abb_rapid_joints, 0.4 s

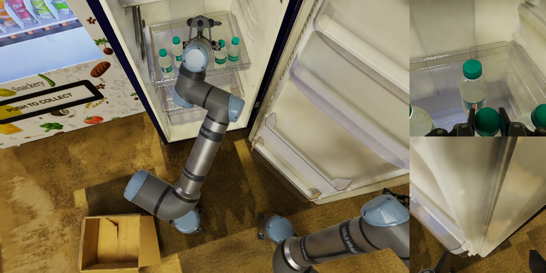R joints -139 -75 -44 -131 111 -45, 142 -443 726, 49 -1 -87, -1 -100 0, 87. L joints 67 -84 52 -100 -72 -17, 658 174 681, 71 3 -70, 2 -100 -2, 30. Camera 31 78 1490, 30 7 -95, 9 -100 -5
T_ROB_R: MoveAbsJ [-139.0,-75.0,-43.8,-130.7,111.3,-44.9], vmax, fine, tool0;
T_ROB_R: g_MoveTo 87.5;
T_ROB_L: MoveAbsJ [67.2,-83.9,51.6,-100.1,-72.4,-17.2], vmax, fine, tool0;
T_ROB_L: g_MoveTo 29.9;

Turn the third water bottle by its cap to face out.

T_ROB_L: MoveAbsJ [55.0,-73.6,32.7,-64.9,-43.6,-65.3], vmax, fine, tool0;
T_ROB_L: g_MoveTo 17.8;
